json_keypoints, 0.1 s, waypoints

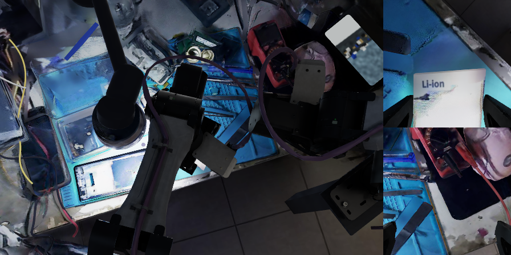R 216 -234 113, 41 -30 -86, -63 -77 -3, 89. L 261 -49 32, -18 -13 -98, -40 91 -5, 60. Camera 141 52 875, 19 -14 -97, -58 -82 0
{"right": {"points": [166.5, -198.7, 216.9, 250.2, -192.1, 115.2, 180.9, -276.6, 111.5]}, "left": {"points": [281.9, -32.9, 149.4, 244.7, -11.9, 30.3, 277.1, -85.4, 34.4]}}

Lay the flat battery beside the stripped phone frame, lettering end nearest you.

{"right": {"points": [166.4, -199.2, 217.3, 250.1, -192.3, 115.6, 180.7, -277.0, 111.7]}, "left": {"points": [277.9, -32.5, 133.7, 236.5, -9.9, 17.4, 264.7, -77.9, 17.4]}}
